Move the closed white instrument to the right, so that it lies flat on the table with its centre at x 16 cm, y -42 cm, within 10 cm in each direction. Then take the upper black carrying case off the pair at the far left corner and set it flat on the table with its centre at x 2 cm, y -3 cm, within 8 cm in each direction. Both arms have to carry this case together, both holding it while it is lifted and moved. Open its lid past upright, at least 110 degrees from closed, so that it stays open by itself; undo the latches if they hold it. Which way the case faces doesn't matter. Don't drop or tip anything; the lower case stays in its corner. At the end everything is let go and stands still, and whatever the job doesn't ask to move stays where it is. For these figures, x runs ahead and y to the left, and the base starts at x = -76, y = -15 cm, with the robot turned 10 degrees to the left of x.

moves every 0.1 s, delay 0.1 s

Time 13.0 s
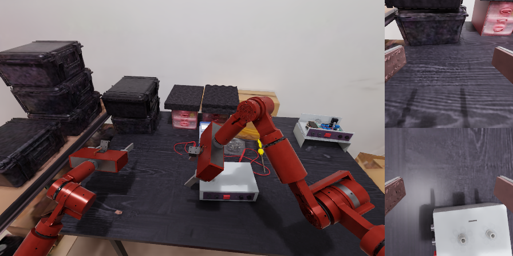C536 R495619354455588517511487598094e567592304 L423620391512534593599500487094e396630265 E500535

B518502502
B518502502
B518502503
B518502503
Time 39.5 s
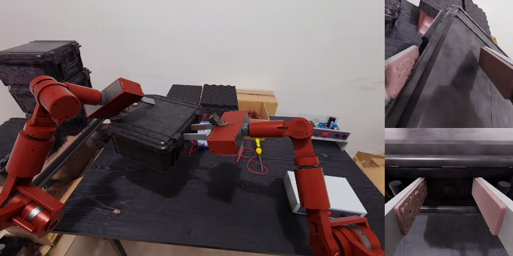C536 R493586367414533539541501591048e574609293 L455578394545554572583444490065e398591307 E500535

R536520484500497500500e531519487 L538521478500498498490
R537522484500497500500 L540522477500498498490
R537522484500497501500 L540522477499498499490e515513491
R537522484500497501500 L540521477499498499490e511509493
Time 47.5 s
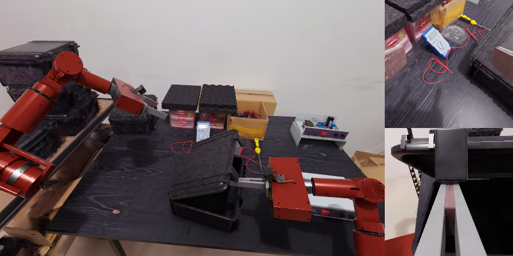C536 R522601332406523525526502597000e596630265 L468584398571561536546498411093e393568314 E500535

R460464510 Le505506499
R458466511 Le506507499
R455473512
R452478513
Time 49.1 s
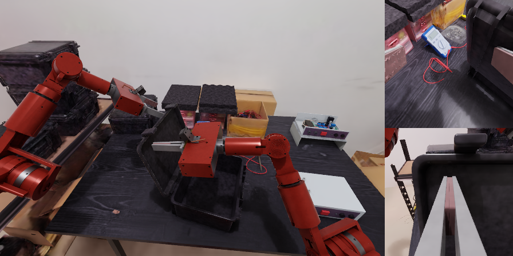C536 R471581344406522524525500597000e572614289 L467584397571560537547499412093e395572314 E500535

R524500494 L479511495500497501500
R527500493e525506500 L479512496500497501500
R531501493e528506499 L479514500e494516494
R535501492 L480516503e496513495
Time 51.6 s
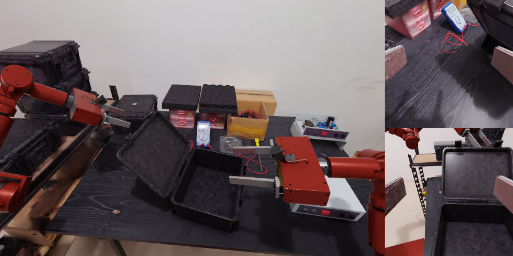C536 R522581328405521524525500597093e607622278 L433591395568561540551500414093e377581307 E500535

hold
hold
hold
hold
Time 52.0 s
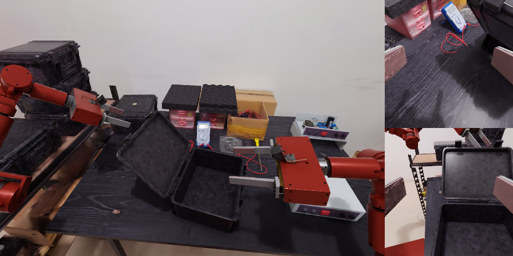C536 R522581328405521524525500597093e607623278 L433591395568561540551500414093e377581307 E500535

hold
hold
hold
hold
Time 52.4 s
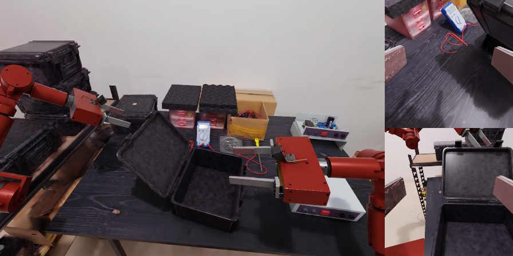C536 R522581328405521524525500597093e607623278 L433591395568561540551500414093e377581307 E500535

hold
hold
hold
hold
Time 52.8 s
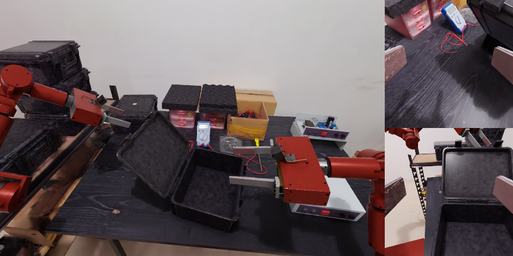C536 R522581328405521524525500597093e607623278 L433591395568561540551500414093e377581307 E500535

done
